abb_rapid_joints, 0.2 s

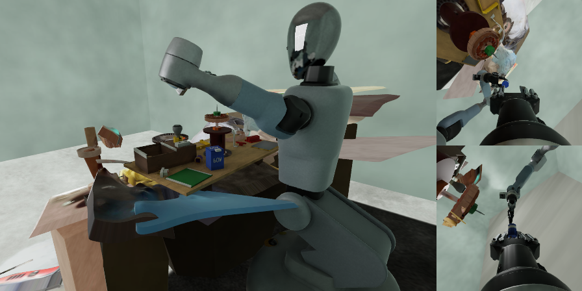R joints -120 -21 67 117 -26 -24 66, 461 -114 975, 42 68 60, -77 -7 63, 30. L joints 107 41 -86 -96 105 32 -38, 479 -41 1001, 7 -99 -12, 69 -4 72, 55. Camera -327 901 1052, 63 -72 -29, -75 -66 -1
T_ROB_R: MoveAbsJ [-120.3,-21.1,66.7,116.8,-26.1,-23.6,66.3], vmax, fine, tool0;
T_ROB_R: g_MoveTo 29.8;
T_ROB_L: MoveAbsJ [107.0,41.4,-86.1,-95.7,105.2,31.9,-38.1], vmax, fine, tool0;
T_ROB_L: g_MoveTo 54.8;

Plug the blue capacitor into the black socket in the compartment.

T_ROB_R: MoveAbsJ [-120.8,-21.2,67.5,117.0,-24.3,-23.4,67.0], vmax, fine, tool0;
T_ROB_R: g_MoveTo 0.0;
T_ROB_L: MoveAbsJ [109.0,41.5,-89.3,-95.6,107.5,31.2,-38.9], vmax, fine, tool0;
T_ROB_L: g_MoveTo 55.0;
